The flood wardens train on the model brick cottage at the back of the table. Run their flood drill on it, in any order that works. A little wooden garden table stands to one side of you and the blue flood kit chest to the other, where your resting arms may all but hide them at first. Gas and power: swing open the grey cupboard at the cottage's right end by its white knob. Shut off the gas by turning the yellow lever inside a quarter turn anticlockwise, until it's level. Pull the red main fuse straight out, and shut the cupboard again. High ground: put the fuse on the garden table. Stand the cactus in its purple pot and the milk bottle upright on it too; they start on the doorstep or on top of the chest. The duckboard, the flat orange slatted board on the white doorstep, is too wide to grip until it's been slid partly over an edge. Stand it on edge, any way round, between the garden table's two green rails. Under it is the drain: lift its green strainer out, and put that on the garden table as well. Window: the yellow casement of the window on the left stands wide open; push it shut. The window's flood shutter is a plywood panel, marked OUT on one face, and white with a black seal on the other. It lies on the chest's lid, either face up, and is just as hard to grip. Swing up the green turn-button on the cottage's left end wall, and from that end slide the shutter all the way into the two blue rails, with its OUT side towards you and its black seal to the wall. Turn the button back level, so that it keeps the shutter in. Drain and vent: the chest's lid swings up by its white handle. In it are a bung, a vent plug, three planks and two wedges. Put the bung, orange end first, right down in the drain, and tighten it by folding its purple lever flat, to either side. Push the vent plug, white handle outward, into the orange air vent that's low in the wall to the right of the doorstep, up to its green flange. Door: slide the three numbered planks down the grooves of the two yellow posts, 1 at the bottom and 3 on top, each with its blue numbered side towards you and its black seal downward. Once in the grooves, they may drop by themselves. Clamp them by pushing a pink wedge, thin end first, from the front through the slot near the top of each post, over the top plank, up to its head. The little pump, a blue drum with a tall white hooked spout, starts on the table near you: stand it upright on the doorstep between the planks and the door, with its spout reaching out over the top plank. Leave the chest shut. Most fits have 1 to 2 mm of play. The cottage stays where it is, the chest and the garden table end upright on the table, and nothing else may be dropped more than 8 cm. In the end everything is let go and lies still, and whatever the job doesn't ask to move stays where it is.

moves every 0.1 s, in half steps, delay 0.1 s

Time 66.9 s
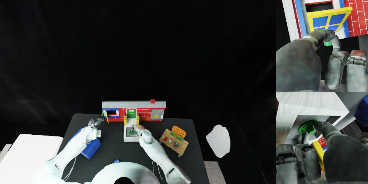C547 R496780389451586513474501403022e568741292 L435758406571533562436567537000e385717290

hold
hold
R500502497500500500485
R500502497500500500485
hold
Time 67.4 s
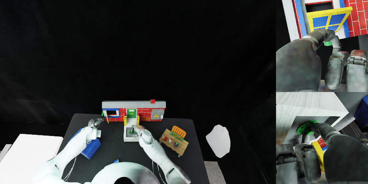C547 R495780389450586513475500403012e568741292 L435758406571533562436567537000e385717290

hold
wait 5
R500472500
R501444498
R530436475500508497491
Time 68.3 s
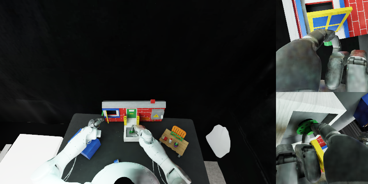C547 R496775389451586513474500403012e571741290 L435758406571533562436567537000e385717290

R560440449495516494491
R575452438493518495491
R583456434497516498491e492544399
R589460433496512502491
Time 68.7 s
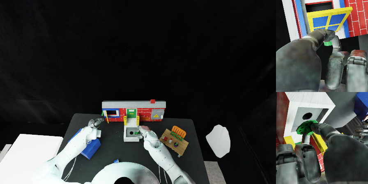C547 R512763376457589517462499407011e579742278 L435758406571533562436567537000e385717290

R589466433494510508491
R594468436498506510491
R594472436499504512491
R596474436500504510491e530478401
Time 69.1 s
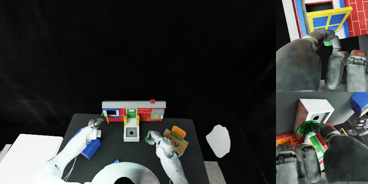C547 R533756361451586517457493410011e584743256 L435758406571533562436567537000e385717290

R596478436503504510491e519474396
R595484434506504509491
R595488434507506507491
R598494437509510501491
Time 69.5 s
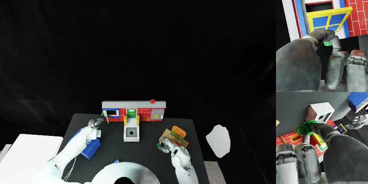C547 R555752347447582522454494411011e588735234 L435758406571533562436567537000e385717290

R601500439511514498491
R604514453513522495491
R606526467514530490491
R597542504505534489491
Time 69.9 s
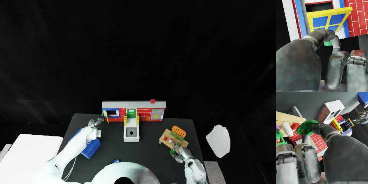C547 R578755337456581538440505420011e584730219 L435758406571533562436567537000e385717290

R587556536499538492491e503522527
R570556564491532499491
R559558580484526506491
R530528548492514504491
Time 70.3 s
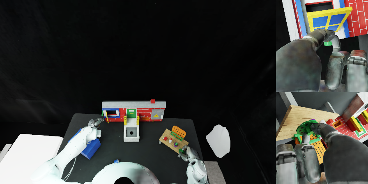C547 R595769349468586541421501438011e584733224 L435758406571533562436567537000e385717290

R502500511
R498498503
R499498502
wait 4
R500506500
R500516500500500497491
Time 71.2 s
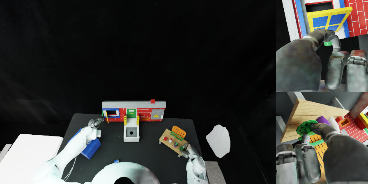C547 R596770350468585542421500439011e585736229 L435758406571533562436567537000e385717290

R500520500
R500518500498500496491
R500510500
hold
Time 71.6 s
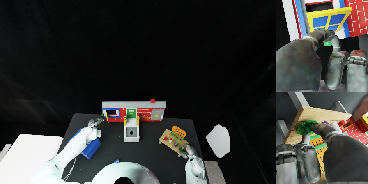C547 R595773350470586541421502439011e585736229 L435758406571533562436567537000e385717290

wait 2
R500500500500500500514
R500500500500500500512
R500500500500500500508
hold
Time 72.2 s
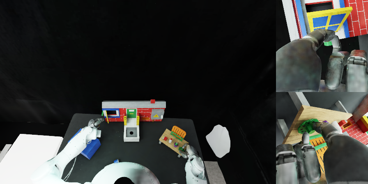C547 R596773351471586541421502439019e585736229 L435758406571533562436567537000e385717290

hold
hold
R505486493
R510470485
R512456486
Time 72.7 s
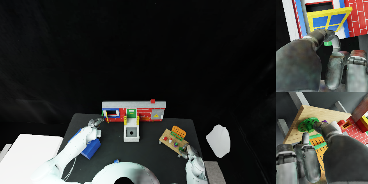C547 R597770349471587540421502439019e586735228 L435758406571533562436567537000e385717290

R510450490
R506470495
R501492498
hold
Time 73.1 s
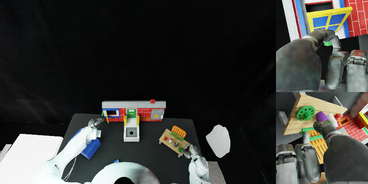C547 R598764347471587540421502439019e586734227 L435758406571533562436567537000e386717291

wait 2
L529500508
L556500517
L564500523
L561498528e530492548
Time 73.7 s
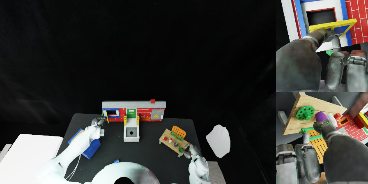C547 R598764347471587540421502439019e586734227 L444758409571533562436567537000e390718296

L555498536e534484553
L546496547
L536498542
L528498537
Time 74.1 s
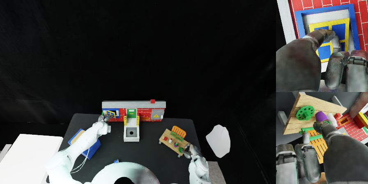C547 R598763347471587541421502439019e586734227 L453757418570533563436567537000e397717304

L513500519e516488523
L500500500
L500500500
L497504500
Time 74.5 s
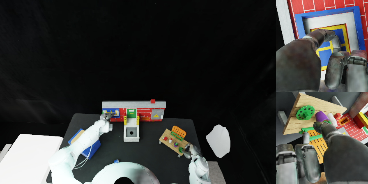C547 R598763347471587541421502439019e585734226 L454758420571533563436567537000e399716307

hold
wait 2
R452484478498504523510 L502498470497502500500
R403468457498508545510 L502496438496504502500
R390472462499504553505 L464480429488520504500
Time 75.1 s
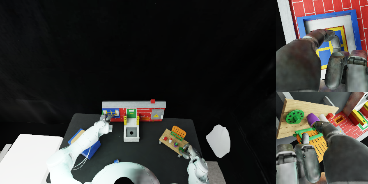C547 R587760343457580541420487441027e580736224 L455757413572534561436567538000e394713304

R386476474500498559500 L436464428479538502500e412418455
R383480486498492559500 L407498472483514493500e443440470
R379484496494490557500 L393540510486488485500
R377490504491488552500 L423570537500490473500
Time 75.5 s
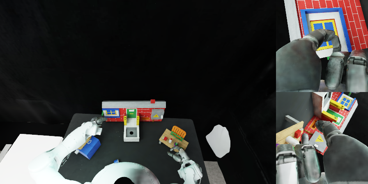C547 R561755339424554537437452439028e572739222 L437758406580537547445576534000e386707299

R377494509486486549500e545492517 L449582559518494464500
R377498512480486542500e643446529 L480548557514498476500
R380506511477486533500 L498504552507500490500
R380508511474486526500 L502470528503502495500
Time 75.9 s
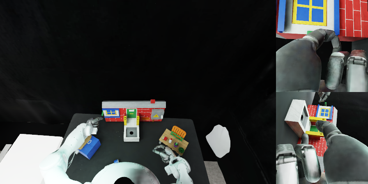C547 R533754342407528523464427443028e585736232 L430767419584517552458581541000e391713301

R380508514474486523500 L503456502
R383514513472490515500 L500450503
R382514515471492509500e540470655 L499452504
R384514516474492506500e509476655 L497454515
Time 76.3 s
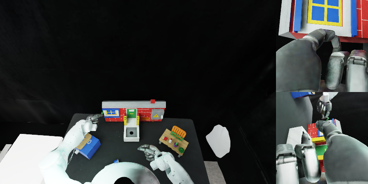C547 R505757345402518510480411459028e598730260 L431757419584517551459581541000e391711303

R384514516475494504500 L496458524
R382516515474496502500 L500468524
R377518512474496502500e434496625 L500476524e510480521
R377518512478498504500 L502486514e504482515
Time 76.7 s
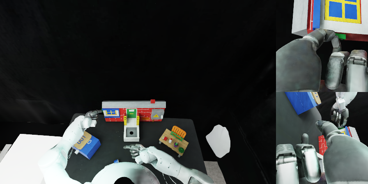C547 R479762348401517503483404478028e590729288 L430751424584517551459582541000e391708305

R377520509479498505500 L501492506
R374522505480498508500e400516562 L497496490
R376522506482500512500 L492494480
R377524504485500519500 L489498470
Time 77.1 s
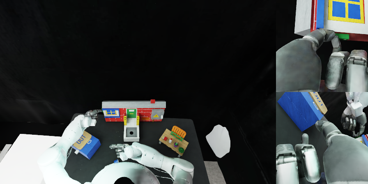C547 R452767350401511501489401494028e570732302 L429750422584517551459581541000e390706304

R376526499487498525500e395516517 L488500462
R429512497494498515500e442500516 L490502479
R484498499 L495502497
hold
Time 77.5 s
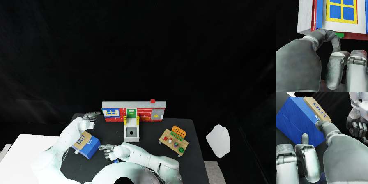C547 R436770350400500500500400499028e556735305 L428750418584517551459581541000e385705300

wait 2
L500500486500498500540
L501500471500498500540
L497500481500500500540
L498500496500500500540
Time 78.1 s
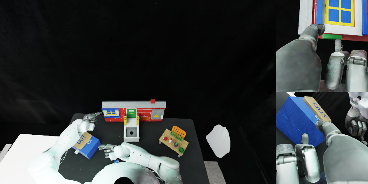C547 R437770350400500500500400499028e556735305 L428750414584517552458581541048e384705298

L500500500500500500540
L500500500500500500529
L500500500500500500514
hold
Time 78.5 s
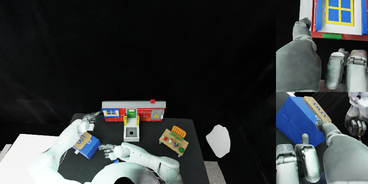C547 R437770350400500500500400499028e556735305 L428750414584517552459581541093e383705298

hold
hold
L501500498e500502500
L506500495503504502500e499506494
L508502489507508505500e500512490
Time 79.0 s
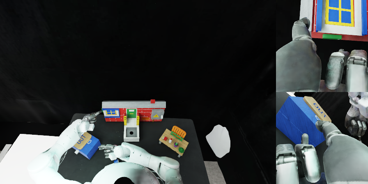C547 R437770350400500500500400499028e556735305 L428750414584517551458580542093e383706297

L513502482508512503500e499518484
L513502478509514504500e498522479
L511502471514516508500e497526473
L507502466516516509500e494528467
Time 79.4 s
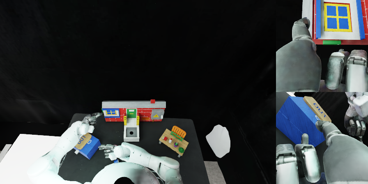C547 R437770350400500500500400499028e556735305 L431750409589516543460574554093e383710292

L500504461515516510500e495528462
L494504457516518516500e494528457
L483506454516518519500e493526454
L474510450516516523500e492522448
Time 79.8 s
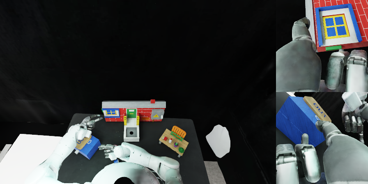C547 R437770350400500500500400499028e556735305 L429750400592522533460562568093e381716283

L465514446515514528500e492520445
L454516443511514530500e493516444
L445520442509514533500e493510444
L438522442508512535500e491506443
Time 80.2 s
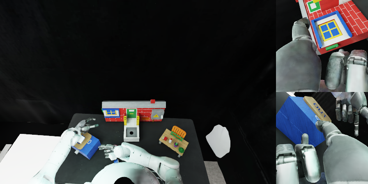C547 R437770350400500500500400499028e556735305 L420753388588541526456545578093e380719271

L432522440504510537500e493502444
L428520440501510540500e492496445
L426520441499508540500e492492448
L427518444495506538500e494490452
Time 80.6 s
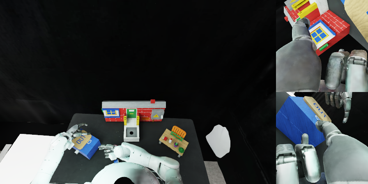C547 R437770350400500500500400499028e556735305 L404758375573565521451529582093e378719260

L430514446495506535500e495490458
L434510451494504533500e496488463
L442506457493504527500e496488471
L454504465494504523500e496488478
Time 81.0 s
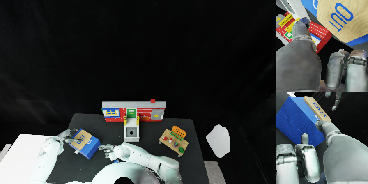C547 R437770350400500500500400499028e556735305 L389760364555582515448520583093e377717252

L466502476496502517500e497492483
L480500486496500509500e500496490
L493500495e500498497
hold
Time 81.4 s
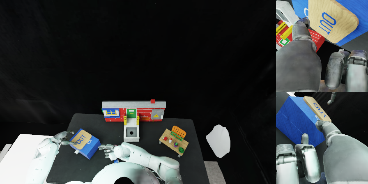C547 R437770350400500500500400499028e556735305 L385760361549586513447518583093e377715249

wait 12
L500520497
L501540496503500500500
L502538497
L504528498
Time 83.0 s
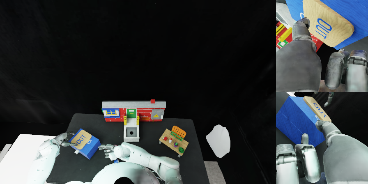C547 R437770350400500500500400499028e556735305 L385767360549586513447517583093e378716248

L516512491
L528502485
L531502483
L531502483
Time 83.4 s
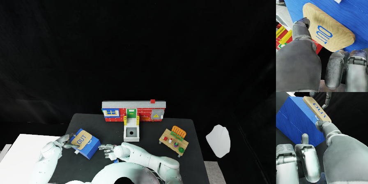C547 R437770350400500500500400499028e556735305 L390768358549586514447517583093e379718246

L531502480
L531504480
L531504480
L532504479
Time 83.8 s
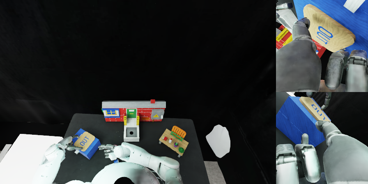C547 R437770350400500500500400499028e556735305 L396768354549586514447516583094e381719242

L532504479
L531504480
L531504480
L532504479
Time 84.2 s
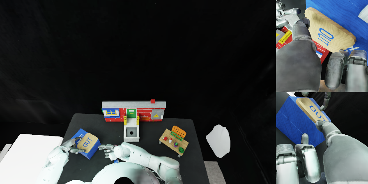C547 R437770350400500500500400499028e556735305 L403768350548586515447516583094e383720237

L532504479
L532504479
L510492492
L488480506
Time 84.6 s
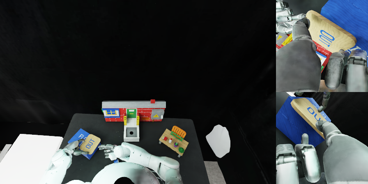C547 R437770350400500500500400499028e556735305 L408767347549586514447517583094e385720235

L488484506
L497496500
hold
hold
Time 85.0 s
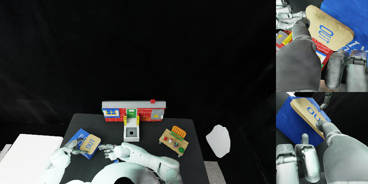C547 R437770350400500500500400499028e556735305 L407765348549586514447517583094e384720236

L495502514
L491504528
L496512519
L502522504
L511514495
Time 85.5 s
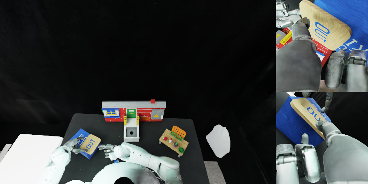C547 R437770350400500500500400499028e556735305 L406768351549586513447517583094e383721238

L517502493
L519500491
L520500489
L510502492
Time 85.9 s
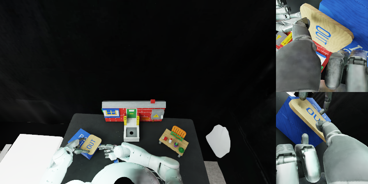C547 R437770350400500500500400499028e556735305 L410768349549586514447517583094e384721237

L502502497
L490490503
L483478507
L488484506
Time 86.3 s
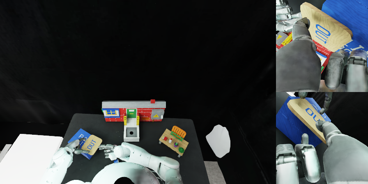C547 R437770350400500500500400499028e556735305 L408766349549586514447517583094e384721237

L496496502
hold
hold
R484504516500490500500
R468508529498482499500
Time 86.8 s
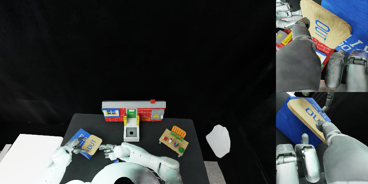C547 R435771351400500496500400499028e554734306 L408766350549586514447517583094e384720237

R461502514500488500500
R461498500e467474526
R478498497e485476521
R494498501
